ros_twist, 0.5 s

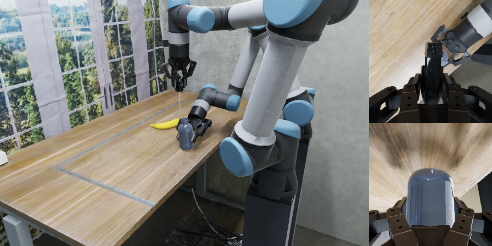R 394 127 53, 0 83 -55, -100 2 3, 59. L 404 164 300, 7 -12 -99, -68 -73 4, 30. Camera -115 1097 541, 44 -82 -36, -88 -47 0

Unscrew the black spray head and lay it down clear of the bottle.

right_twist: {linear: {x: 0.023, y: -0.014, z: 0.010}, angular: {x: -0.32, y: 0.09, z: -0.09}}
right_gripper: {position: 0.019}
left_twist: {linear: {x: 0.047, y: 0.027, z: -0.016}, angular: {x: -0.18, y: -0.10, z: -0.02}}
left_gripper: {position: 0.000}
